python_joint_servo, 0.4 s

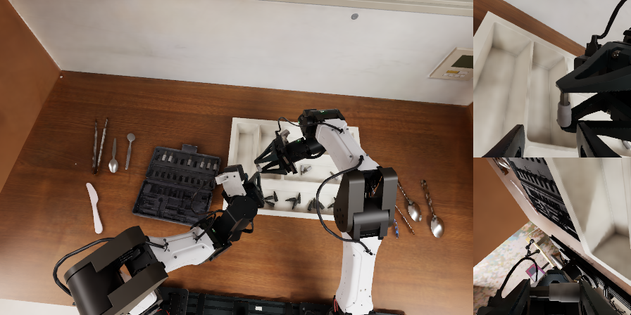R joints 12 136 111 -82 -63 15, 376 -15 129, -31 85 -43, -40 -53 -75, 34. L joints -48 93 32 40 -31 -47, 339 8 130, 91 -24 -34, -1 -84 55, 36. Camera 58 35 845, 43 3 -90, 10 -99 2
right.servo_j([0.216, 2.367, 1.940, -1.432, -1.095, 0.260])
right.gripper.move(0.034)
left.servo_j([-0.845, 1.624, 0.553, 0.690, -0.544, -0.817])
left.gripper.move(0.036)

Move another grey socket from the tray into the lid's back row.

right.servo_j([0.226, 2.360, 1.933, -1.428, -1.127, 0.270])
right.gripper.move(0.028)
left.servo_j([-0.856, 1.634, 0.587, 0.693, -0.565, -0.810])
